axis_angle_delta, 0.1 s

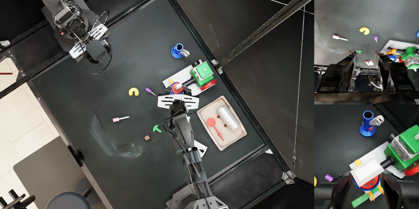R 212 12 132, 33 44 -83, 81 -59 1, 45. L 39 245 201, 10 -57 -81, 98 18 -1, 32. Camera 92 -31 1059, 2 3 -100, 84 -55 0

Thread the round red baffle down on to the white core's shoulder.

right position: 0.0 -0.1 -0.9; rotation: -0.52 0.11 -0.85 0.4; gripper: 0.0
left position: 0.0 0.0 0.0; rotation: -0.58 0.77 0.25 0.1; gripper: 3.3
